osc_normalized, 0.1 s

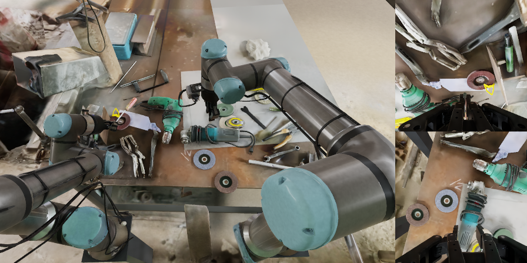R 409 -72 231, 0 0 -100, 97 23 0, 36. L 437 345 144, 57 -23 -79, 36 93 -1, 5. Camera -160 -17 969, 55 0 -83, -2 -100 -1

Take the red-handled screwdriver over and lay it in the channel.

[0.000, 0.000, 0.000, 0.000, 0.000, 0.000, 0.17, -0.061, 0.178, -0.001, 0.004, -0.004, 0.167, 1.00]
